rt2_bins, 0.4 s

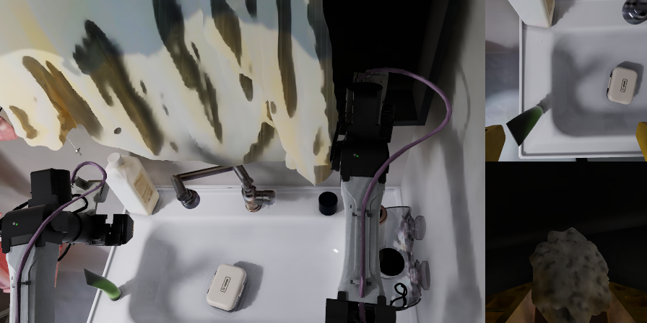R 517 -280 390, 89 -17 -42, -18 -98 0, 44. L 275 277 294, 45 1 -89, 2 -100 0, 94. Camera -100 -189 1035, 59 19 -79, 11 -98 -16

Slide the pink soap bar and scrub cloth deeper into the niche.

0 129 114 129 128 128 117 147 128 128 128 128 128 128 0
